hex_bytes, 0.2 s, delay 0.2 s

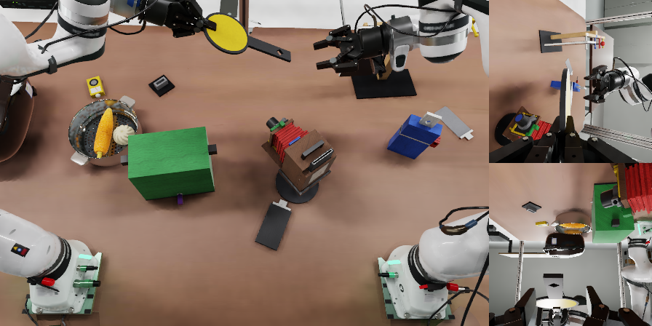R 208 720 657, -94 33 -2, 4 4 -100, 62. L -82 642 678, 91 42 -1, 42 -91 -1, 7. Camera 1105, 1 91 42, 100 -1 0

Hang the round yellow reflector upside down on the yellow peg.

7FC80D85E7FC7F880E4F77FE7FB804800800800FFF
